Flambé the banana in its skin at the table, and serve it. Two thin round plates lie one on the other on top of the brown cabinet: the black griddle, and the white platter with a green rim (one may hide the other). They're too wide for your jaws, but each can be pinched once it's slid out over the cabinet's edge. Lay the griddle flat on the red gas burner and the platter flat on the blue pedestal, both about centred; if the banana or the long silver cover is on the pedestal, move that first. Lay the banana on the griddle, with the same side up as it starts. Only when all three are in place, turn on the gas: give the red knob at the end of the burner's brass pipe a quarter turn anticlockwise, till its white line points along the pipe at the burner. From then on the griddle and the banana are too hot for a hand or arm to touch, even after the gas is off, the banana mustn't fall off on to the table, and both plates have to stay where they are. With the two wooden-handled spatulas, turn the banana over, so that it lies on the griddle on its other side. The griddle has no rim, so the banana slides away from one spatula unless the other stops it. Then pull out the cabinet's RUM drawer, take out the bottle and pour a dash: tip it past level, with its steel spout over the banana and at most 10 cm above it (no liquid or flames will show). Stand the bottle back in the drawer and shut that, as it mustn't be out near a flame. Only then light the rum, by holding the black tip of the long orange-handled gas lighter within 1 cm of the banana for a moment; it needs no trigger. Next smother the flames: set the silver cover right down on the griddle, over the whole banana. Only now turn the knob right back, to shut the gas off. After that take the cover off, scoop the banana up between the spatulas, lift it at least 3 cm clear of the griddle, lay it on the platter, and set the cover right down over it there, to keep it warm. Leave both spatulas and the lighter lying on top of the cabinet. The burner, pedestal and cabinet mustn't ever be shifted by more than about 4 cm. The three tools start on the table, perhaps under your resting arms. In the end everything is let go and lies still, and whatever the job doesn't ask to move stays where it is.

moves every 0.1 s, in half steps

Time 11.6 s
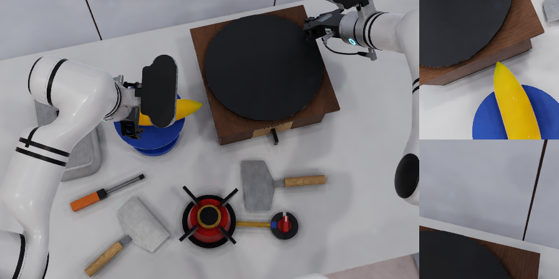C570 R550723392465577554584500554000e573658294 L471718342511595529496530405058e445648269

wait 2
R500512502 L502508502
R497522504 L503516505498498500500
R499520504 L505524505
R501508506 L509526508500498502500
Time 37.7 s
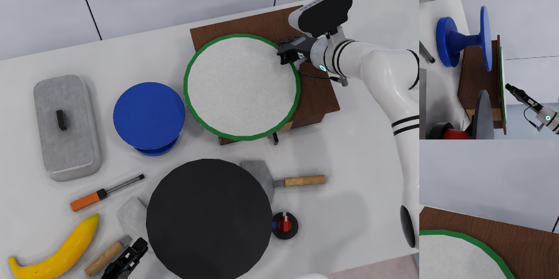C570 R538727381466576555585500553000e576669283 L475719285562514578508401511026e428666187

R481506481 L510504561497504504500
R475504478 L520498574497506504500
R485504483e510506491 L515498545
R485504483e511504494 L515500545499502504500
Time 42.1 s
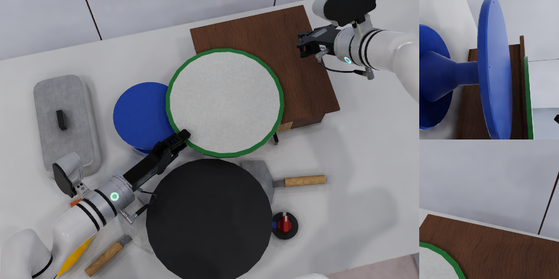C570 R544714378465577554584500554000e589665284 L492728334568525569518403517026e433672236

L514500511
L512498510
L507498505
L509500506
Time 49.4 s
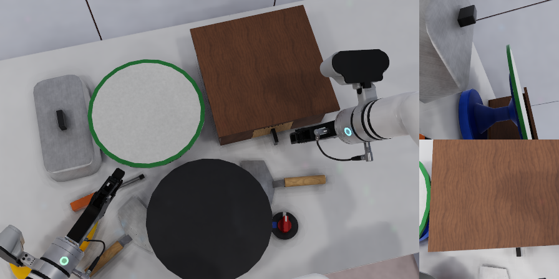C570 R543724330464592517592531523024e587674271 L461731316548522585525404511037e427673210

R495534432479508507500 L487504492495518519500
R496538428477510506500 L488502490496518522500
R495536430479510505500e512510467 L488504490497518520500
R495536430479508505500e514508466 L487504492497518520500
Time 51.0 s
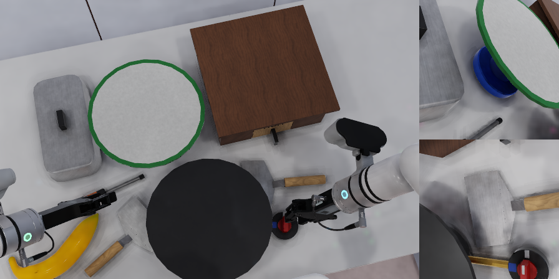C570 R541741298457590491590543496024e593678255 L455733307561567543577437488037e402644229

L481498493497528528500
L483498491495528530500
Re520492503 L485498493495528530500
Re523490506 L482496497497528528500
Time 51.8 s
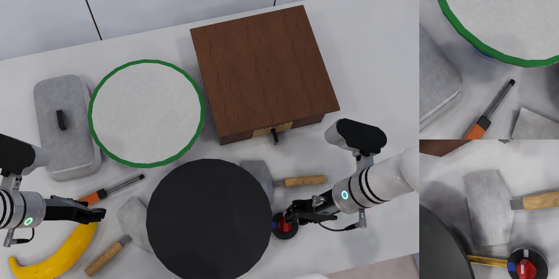C570 R541742297457590491590543496024e596677256 L449735300541590516586468460037e404627247

L478502484495526530500e515478529
L471506477495528530500e511490518
Re513494504 L466516464491526529500
Re513492504 L467520458489526529500
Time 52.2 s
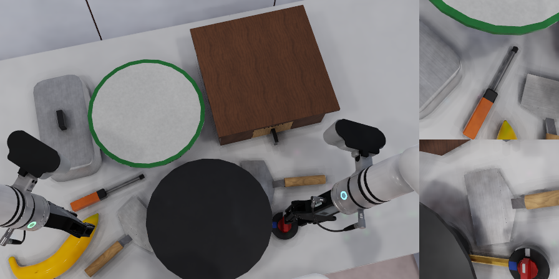C570 R541742297457590490590543496024e597676256 L443737294524597504583482446037e407623251

L468518462491526529500
L483508479497516518500e504510503
L485508483497514516500e499520496
L471516469493514519500
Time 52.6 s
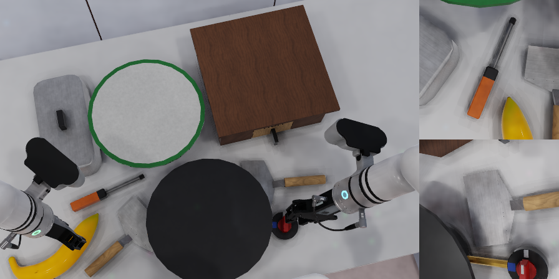C570 R541742297457590491590543496024e597676256 L439740289509600499577492437037e409624254

L476516463491514517500
L490506488498508510500
L489504490499508508500e499522494
L488504490496508510500e497528491
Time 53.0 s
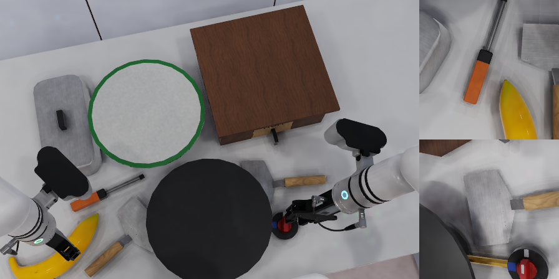C570 R541742297457590491590543496024e598676256 L436741285501600496573496432037e409625255

L485510479494506511500
L491510482497506508500
L492506488499506506500
L491502494499504506500
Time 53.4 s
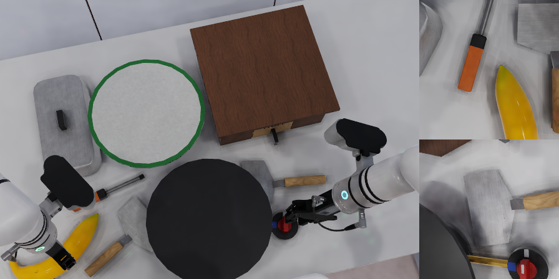C570 R541742297457590491590543496024e598676256 L435742282496600494571498429037e410628254

Re510494504 L493502495497504506500e499522494
Re510494504 L493504495497504506500e499524492
L490508486497502506500
L493504493
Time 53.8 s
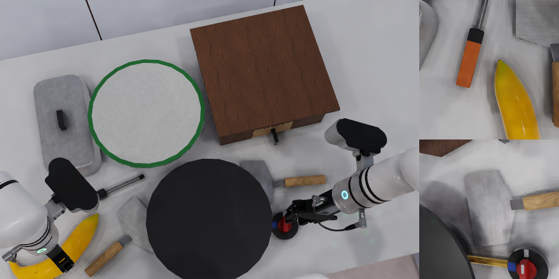C570 R541742297457590491590543496024e599675257 L434743281493599493569500427037e410630254

hold
hold
L496500499
L496500499
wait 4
L498508498500500500521
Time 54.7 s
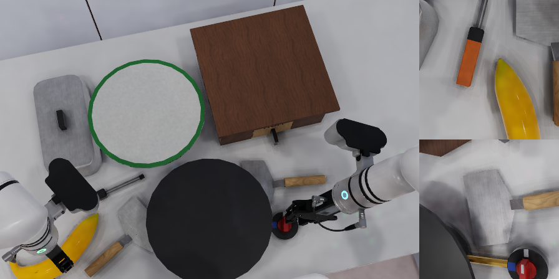C570 R541742297457590491590543496024e599675257 L433743281492599493569500427040e410631254

L498514498500500500521
L499526496500502502514
L500530498
L503522496e503530492
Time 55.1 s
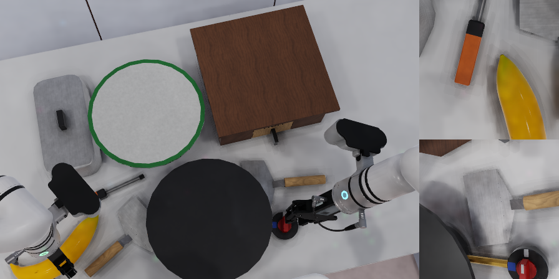C570 R541742297457590491590543496024e599675257 L432747281491599493568501427058e411634254

L502518498e502528490
L499520494
L501518496498500502500
L502516498
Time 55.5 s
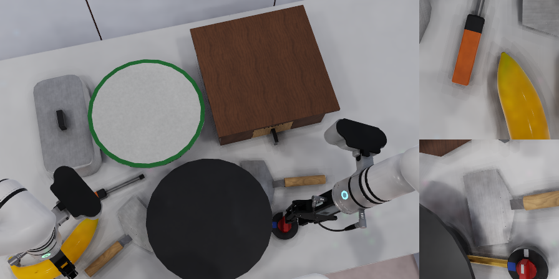C570 R541742297457590491590543496024e599675257 L432751280490599492568501427058e412638253

L504510501
L502510500
L500512500502502500500e501518492
L500512498e502520490
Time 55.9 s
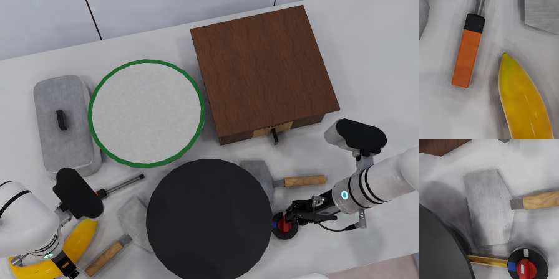C570 R541742297457590491590543496024e599675257 L432753280490599493568502426058e413640253

L503508496
L502502498
hold
hold
hold
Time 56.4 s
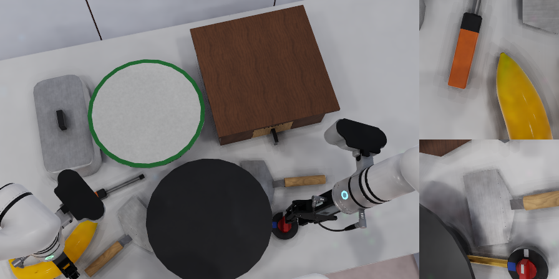C570 R541742297457590491590543496024e599675257 L432754280490599493568501426058e413641252

L502500500500500500460
L500500500500500500460
L500500500500500500460
L502500500500500500460
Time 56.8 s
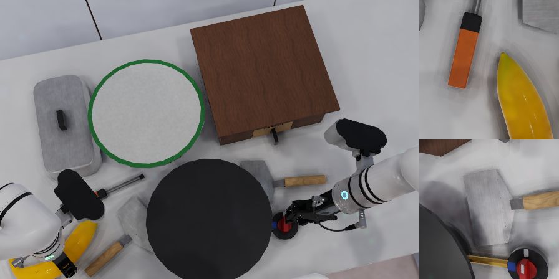C570 R541742297457590491590543496024e599675257 L432754280490599493568502426040e413641252

L502500500500500500461
L500500500500500500461
L500494500
L500486500
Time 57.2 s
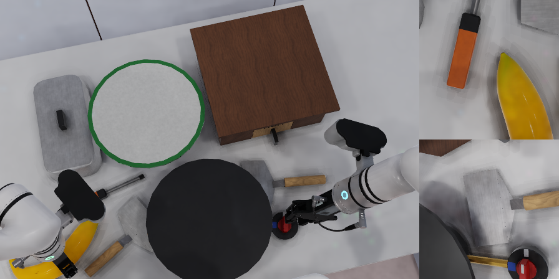C570 R541742297457590491590543496024e599675257 L432753280490599492568501426040e413640252

L510468504500496500490
L519454507500492500490
L544444514500482500490
L560440516500474500490
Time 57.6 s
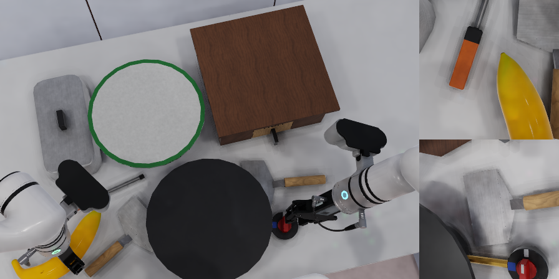C570 R541742297457590491590543496024e599675257 L438744281491599491576501435040e413637255

L582438522502472500490
L590440519502468500490
L596442520500470498490
L594442518500468498490
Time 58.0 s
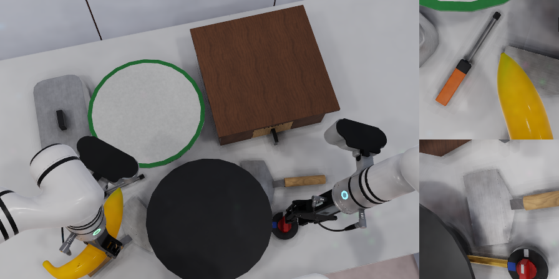C570 R541742297457590491590543496024e599675257 L456732285494599490590501456040e421633263

L594442520500468498490
L594442520500468498490
L584454516502472500490
L575466513502476500490
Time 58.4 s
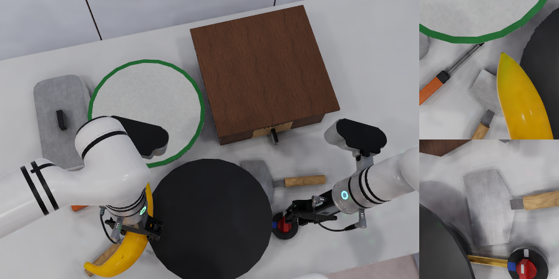C570 R541742297457590491590543496024e599675257 L473722288497599489598501479040e431630271

L561474510500480500490
L563488513500478500490
L571500512500474500490
L565504509500480498490
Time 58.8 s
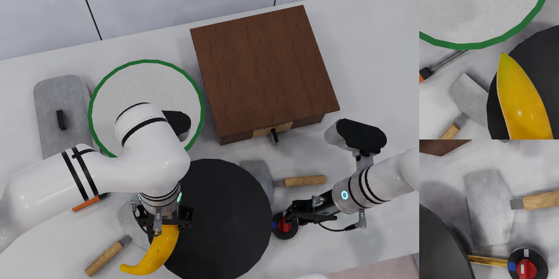C570 R541742297457590491590543496024e599675257 L486720291499599489600501497040e441630274

L561514508500482498490
L555522509500480498490
L553522509500484498490
L532512503500492500490
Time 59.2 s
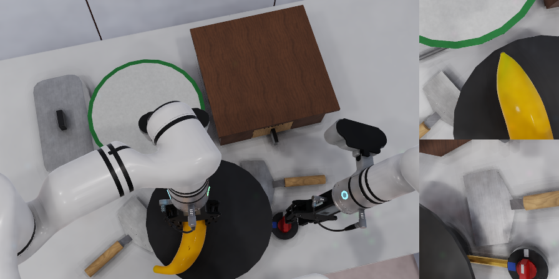C570 R541742297457590491590543496024e599675257 L496724293501599489600500510040e449632276

L526514502500494500490
L522518504502492500490
L522518504502492500490
L518512503
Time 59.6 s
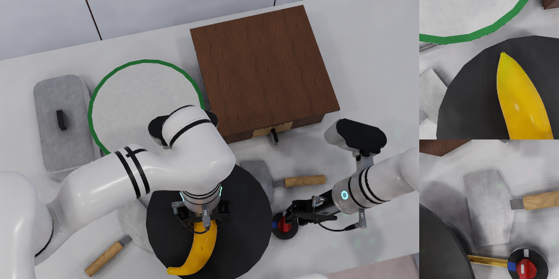C570 R541742297457590491590543496024e599675257 L500727293502599490599500515039e453634276

L510508504
L506508501500498500490
L502512502
L502514500
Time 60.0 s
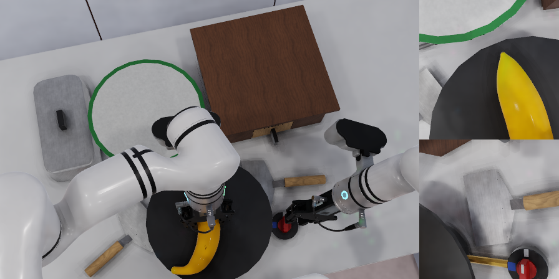C570 R541742297457590491590543496024e599675257 L501729294502599490599500516039e455635276

L500512500
L500510500
L500510500
L500506500
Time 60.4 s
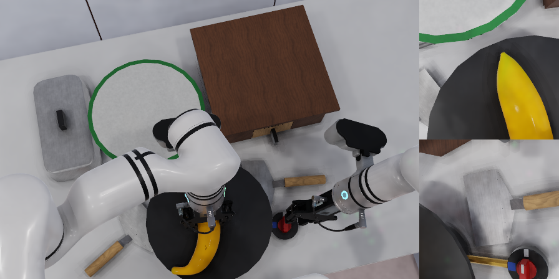C570 R541742297457590491590543496024e599675257 L501730294502599490599500516039e455636275

hold
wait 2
L500502500500500500514
L500502500500500500513
L500502500500500500512
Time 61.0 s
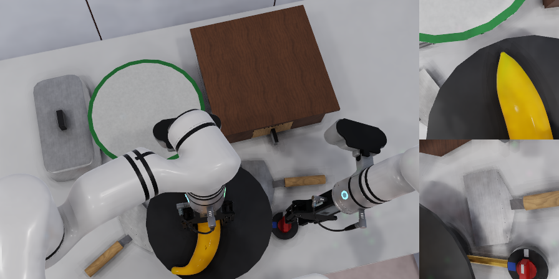C570 R541742297457590491590543496024e599675257 L501730294502599490599500516050e455636275

hold
hold
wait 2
R496504499 L500494500
R492510499 L500486500
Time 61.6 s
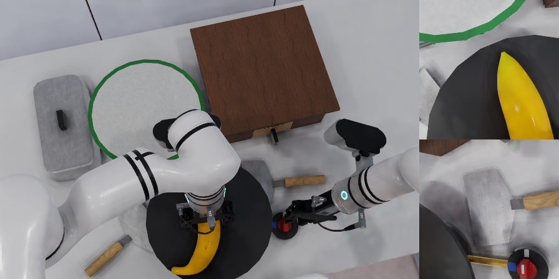C570 R541742297457590491590543496024e599675257 L501730294502599490599500516052e455636275

R488520498500502500500 L498466502
R484526497 L497452504
R485528495 L489450504505506495500
R485526495 L482454501510510491500
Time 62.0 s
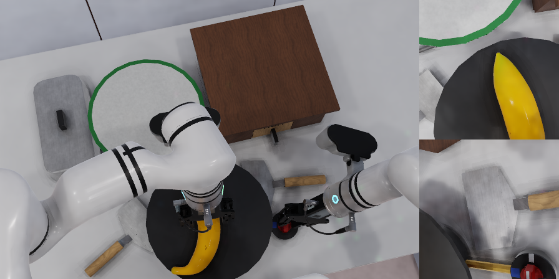C570 R538747297457590491590543495024e597677256 L500722293504600491599497513052e450632276

R488520498 L464472498514514488500
R490516498 L456484497519518485500
R494508499 L446494495519520481500
R496504499e512494504 L444496495522522479500
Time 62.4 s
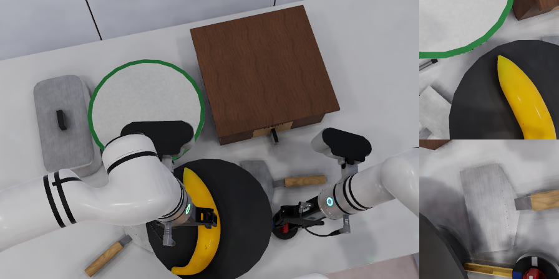C570 R537750297457590491590543495024e596677255 L493719291516599503599484496052e431632269

Re513494504 L442498492521520481500
L445498491521520481500
L445498491520520479500
L443500490519518481500
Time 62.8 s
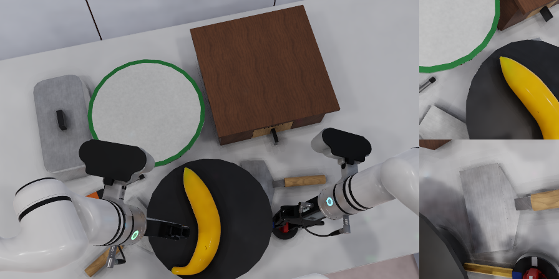C570 R537750297457590491590543495024e597676256 L484718289532594513592472474052e411634253

L439510488521516483500
L440520486523518486500
L438536483522516491500
L442546482523514496500
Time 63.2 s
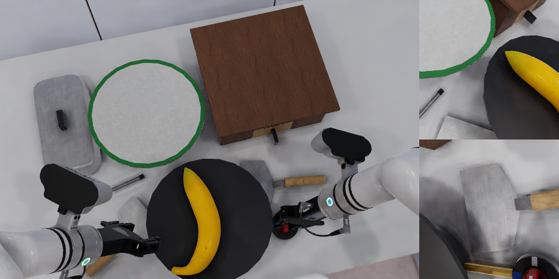C570 R537750297457590491590543495024e597676256 L473723287543587523584471454052e400635233

Re510494504 L460536487514508498500
Re512494504 L461538489514508498500
L459544491522514500500
L458546483514508500500
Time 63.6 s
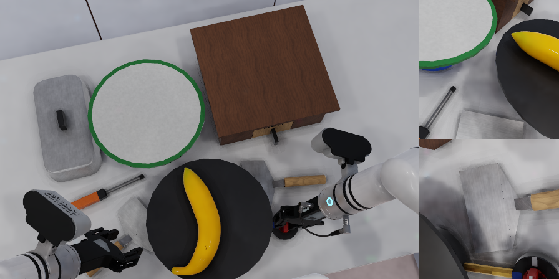C570 R537750297457590491590543495024e598676257 L465731285545584531579478442052e398638221

L462542487514508498500
L463542492519510497500
L464542486515506496500
L483522491507500495500
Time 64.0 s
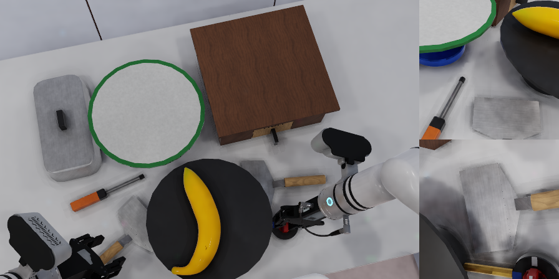C570 R537750297457590491590543495024e598676257 L458739283548579537574486434052e400643212

L489518492505500497500
L487518494509506497500
L485520491507504497500
L493516493505502497500
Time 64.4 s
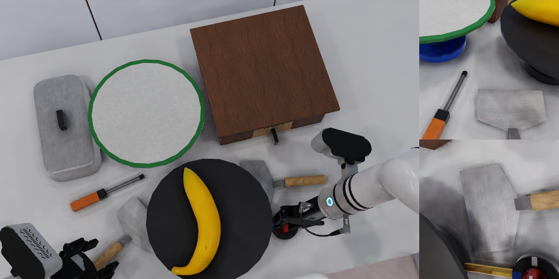C570 R537750297457590491590543495024e598676257 L454743282550577540571490430052e402647207

L494512497505502497500
L494510497504502499500
L498506498
L498504498502502498500
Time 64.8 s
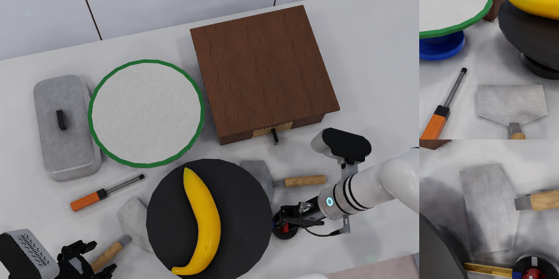C570 R537750297457590491590543495024e598676257 L453745282551576541569492428052e404650205

L494506499
L494510497502502498500
L498506500
hold
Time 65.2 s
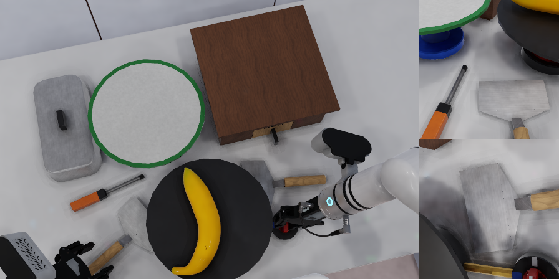C570 R537750297457590491590543495024e598676257 L452747281552575541568493427052e406652204

hold
hold
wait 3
R498500500500502500487 L500500500502500498478
R498500500500502500487 L500500500502500500478
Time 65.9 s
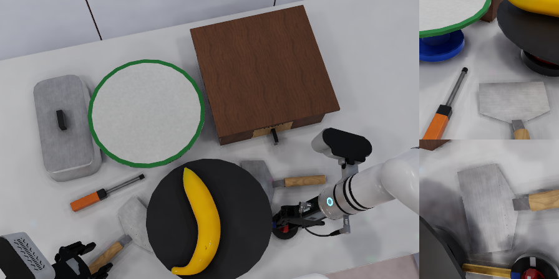C570 R537750297458590491591542494017e598676256 L452746281552574542568493427039e406652204

R496500499500500500491 L500502498498498500485
R492496499
R492496499 L496498501
R492498499
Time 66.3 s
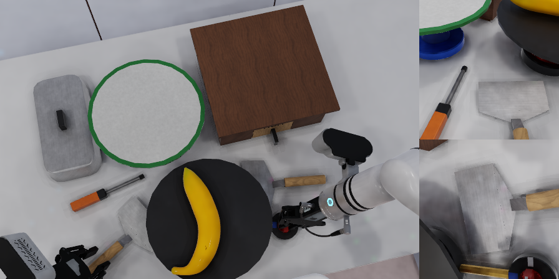C570 R538750297458590491591541494014e598676256 L452746281552575542568493427030e406652204

R492498499
R492494499 L506506503
R492492499 L509510506
R492494501517466507500 L514518511
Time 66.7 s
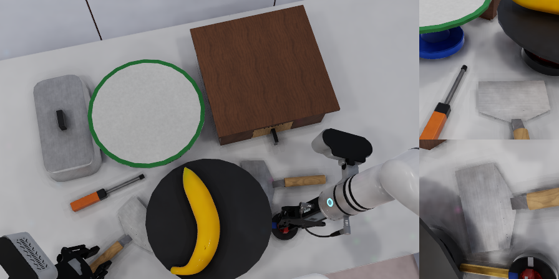C570 R537750296458590491591542500013e599675257 L453748282552575542569493428030e406653204

R494496501529438509500 L516522515
R493494503521458508500 L514516511
R495494503517466505500 L512512510
R495496503519462505500 L511512508
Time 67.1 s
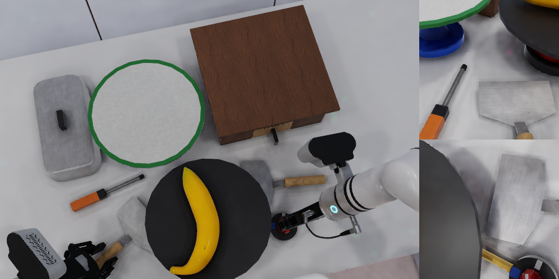C570 R537750296458590491583542537013e602673258 L455751284552575542569493428030e408656207

R495496503517464505500 L511512508
R493498503515470505500 L511510508
R493498503512478504500e498500502 L507508505
R496498501517466505500 L507508505
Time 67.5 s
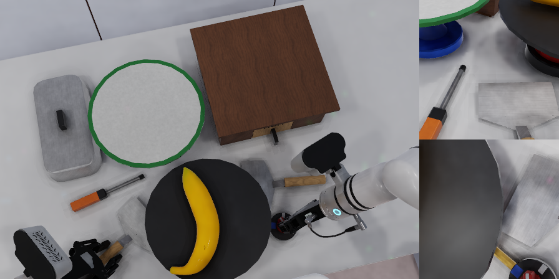C570 R537750296458590491570538560013e603672259 L456753285552575542569493428030e409658208

R496498501523448506500 L507510505
R496498501523450506500 L509508506
R498498502529440507500 L506504503
R498498502535426508500
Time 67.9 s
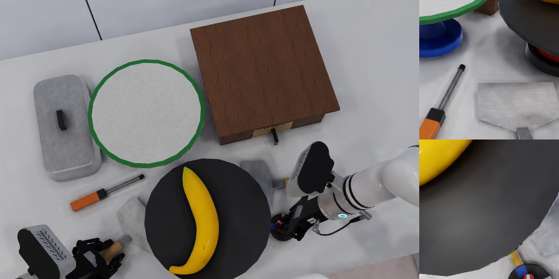C570 R536750296457590491534525591012e605670262 L457754286552575542569493428030e410659209

R500498502537424508500
R502498502537424508500e505492509
R508500503522458502500e500500502
R506502503504492499500
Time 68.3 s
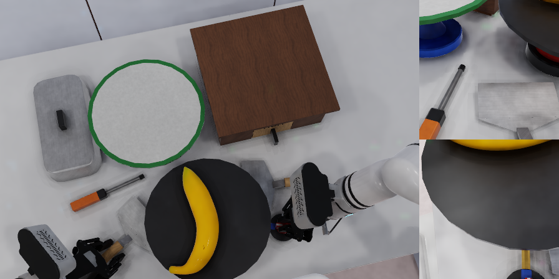C570 R536749296456590491494507600012e607669263 L457754286552574542569493428030e410659209

R506502503
R506502503
R506502503
R506502503
R506502503
R506502503
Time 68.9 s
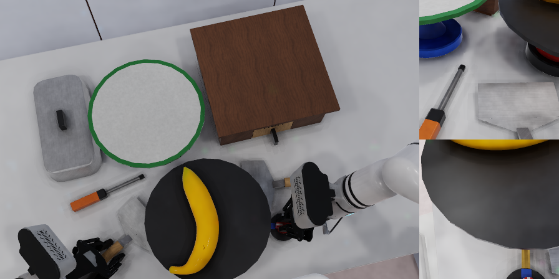C570 R536749296456590491494507600011e606669264 L457754286552575542569493428030e410659209

R504502501
hold
hold
hold
hold
